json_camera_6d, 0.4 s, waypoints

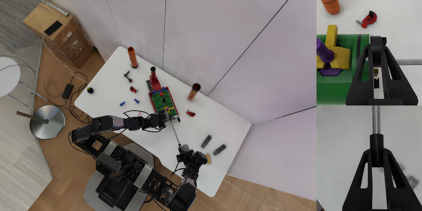R 144 267 1155, -25 -46 85, 95 -31 11, 15. L 70 79 1157, 82 -16 55, 33 91 -23, 12. Camera 1323, 0 -26 -97
{"right": {"position": [0.144, 0.267, 1.155], "rotation": [-0.210, -0.833, -0.513, 0.946, -0.306, 0.109], "gripper": 0.015}, "left": {"position": [0.070, 0.079, 1.157], "rotation": [0.468, -0.374, -0.801, 0.330, 0.914, -0.234], "gripper": 0.012}}

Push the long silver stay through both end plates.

{"right": {"position": [0.129, 0.225, 1.166], "rotation": [-0.224, -0.828, -0.514, 0.943, -0.318, 0.102], "gripper": 0.011}, "left": {"position": [0.069, 0.074, 1.158], "rotation": [0.471, -0.375, -0.798, 0.346, 0.911, -0.224], "gripper": 0.000}}
